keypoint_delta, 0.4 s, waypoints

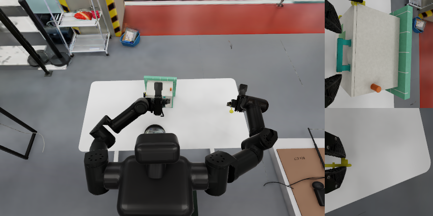R 496 1197 687, 9 88 46, 97 2 -22, 18. L -24 1078 668, 4 76 65, 100 -2 -3, 77. Camera 1256, -1 87 49, 100 1 0

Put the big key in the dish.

R442481490506501492470503498 L503500499505501497496501499
